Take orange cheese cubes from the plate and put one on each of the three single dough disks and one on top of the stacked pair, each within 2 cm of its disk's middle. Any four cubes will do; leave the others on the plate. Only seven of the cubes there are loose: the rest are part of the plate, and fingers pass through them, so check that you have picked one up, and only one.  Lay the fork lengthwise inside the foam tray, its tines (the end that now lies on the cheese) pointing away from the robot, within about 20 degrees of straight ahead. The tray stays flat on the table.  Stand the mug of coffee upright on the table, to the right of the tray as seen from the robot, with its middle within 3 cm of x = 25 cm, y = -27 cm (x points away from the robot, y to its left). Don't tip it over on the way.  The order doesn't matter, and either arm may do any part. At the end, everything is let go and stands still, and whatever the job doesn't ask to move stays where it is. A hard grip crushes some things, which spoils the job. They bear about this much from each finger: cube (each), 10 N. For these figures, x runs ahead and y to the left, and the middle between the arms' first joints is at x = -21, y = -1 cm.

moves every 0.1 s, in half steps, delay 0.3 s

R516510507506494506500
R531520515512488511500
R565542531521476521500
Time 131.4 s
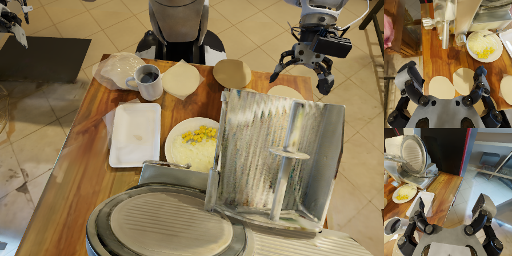C563 R396591337525524406403501474120e403621457 L566621337478558421404499527120e565615458

R590560542531466531500
R606566549534460536500
R610566551534458538500
R610568553536458538500e405452470
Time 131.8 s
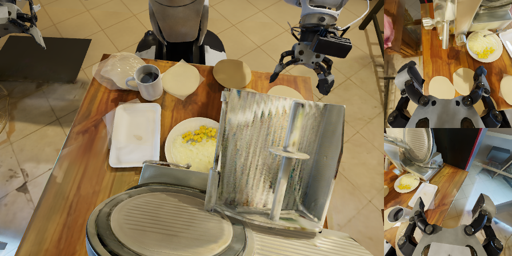C563 R405598342533538414408494462120e399619458 L566621337478558421404499527120e565615458

R610566553536458538500e403444443
R606572555536458540500
R608568551534458538500
R608564549534456538500e437394351
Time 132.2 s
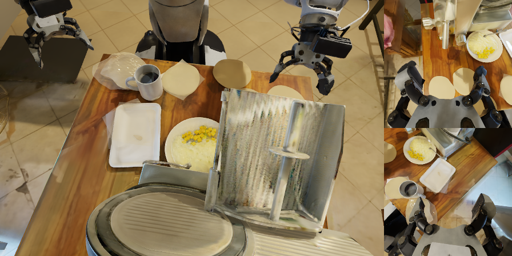C563 R428612353540569439426486435120e385612452 L566621337478558421404499527120e565615458

R596566549534456542500e474382329
R592570544534458542500e516382325
R590574542532460542500e560396333
R559564525521472531500e557430387
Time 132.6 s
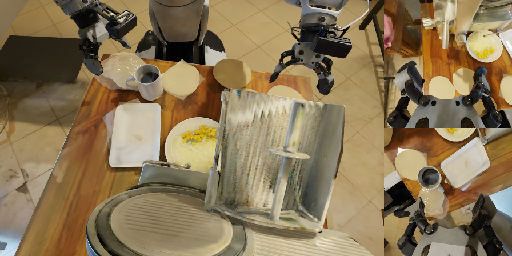C563 R450627364534590472452491413120e374598430 L566621337478558421404499527120e565615458

R524548505507486518500e537466446
R504526498502496508500
R502506500
hold
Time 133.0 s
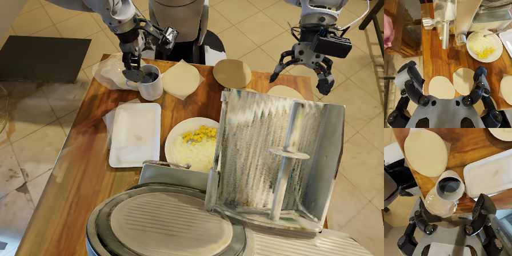C563 R465640372518598495473500404120e381583405 L566621337478558421404499527120e565615458

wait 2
R500516498
R498534498
R498544502
R498544504e496484494
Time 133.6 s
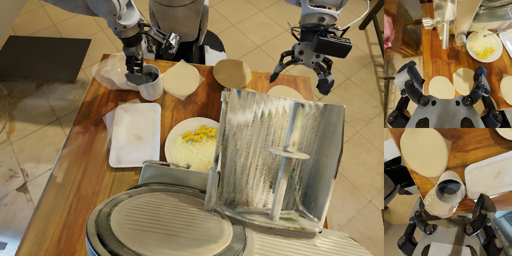C563 R465642372516599496474500404120e382582403 L566621337478558421404499527120e565615458

R500526504e496478490
R492508498
hold
hold
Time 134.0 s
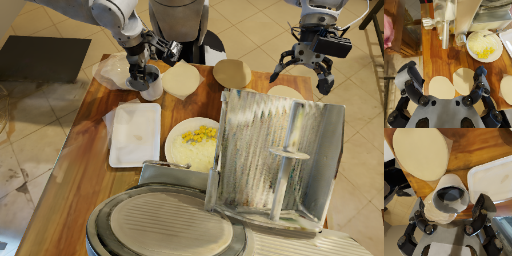C563 R465650372517599496474501403120e382582403 L566621337478558421404499527120e565615458

R500500498500500498460
R500500498500500498460
R498500500500500500460
R500500500500500500471
